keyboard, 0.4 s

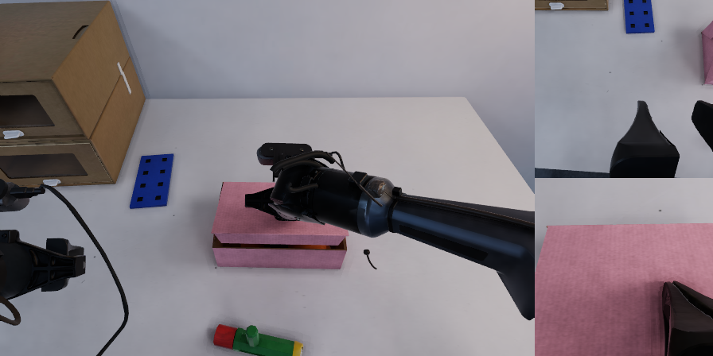R 31 466 338, -1 86 51, 100 3 -2, 0. L -273 365 187, -3 82 57, 100 1 4, 45. Camera 575, -1 76 65, 100 1 0

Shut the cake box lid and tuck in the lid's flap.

R> f8 w5 k1
